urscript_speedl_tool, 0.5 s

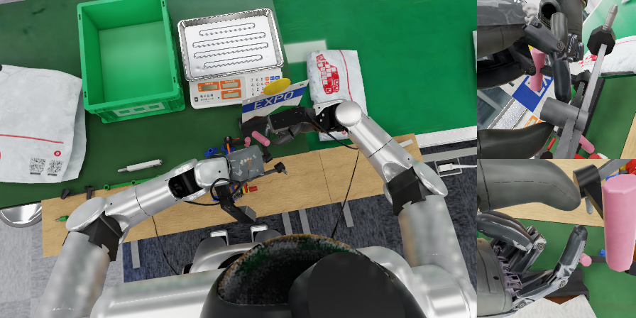R 91 801 235, -46 45 -77, -47 61 64, 18, tips 64 142 100, 66 140 130, 26 100 80, 23 99 84, 8 124 87. L 24 802 139, 7 97 23, -95 13 -27, 16, tips 38 -137 104, 22 -134 144, -11 -109 87, -17 -111 85, -26 -133 88. Camera 1008, 0 98 22, 100 0 0

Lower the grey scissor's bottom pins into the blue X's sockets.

speedl(in_tool([0.000, 0.000, 0.000, 0.00, 0.00, 0.00]), a=5) # right
rq_move(201) # right
set_thumb([0.000, 0.000, 0.000]) # right
set_index([0.000, 0.000, 0.000]) # right
set_middle([0.000, 0.000, 0.000]) # right
set_ring([0.000, 0.000, 0.000]) # right
set_little([0.000, 0.000, 0.000]) # right
speedl(in_tool([-0.059, 0.107, 0.000, 0.43, -0.06, -0.89]), a=5) # left
rq_move(255) # left
set_thumb([0.000, 0.000, 0.000]) # left
set_index([0.000, 0.000, 0.000]) # left
set_middle([0.000, 0.000, 0.000]) # left
set_ring([0.000, 0.000, 0.000]) # left
set_little([0.000, 0.000, 0.000]) # left
